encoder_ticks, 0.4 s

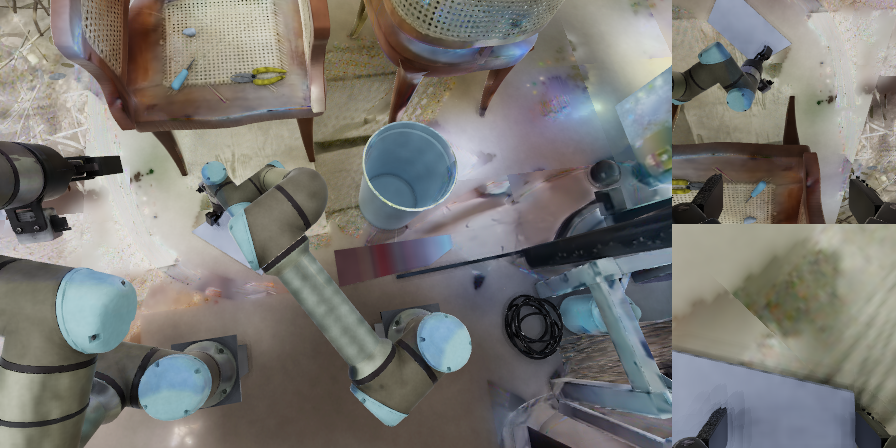R joints 122 -11 68 -145 -81 -190, 518 261 11, -11 12 -99, 67 -73 -16, 88. L joints 72 -126 112 -103 -81 -16, 376 330 762, 46 2 -89, -1 100 2, 88. Camera 72 -2 1332, 26 -11 -96, -15 -99 7
3436,1918,2820,402,1127,-115,88,2862,616,3327,876,1125,1866,88

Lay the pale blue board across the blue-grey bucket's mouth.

3460,1921,2809,412,1125,-141,88,2862,616,3327,876,1125,1866,88
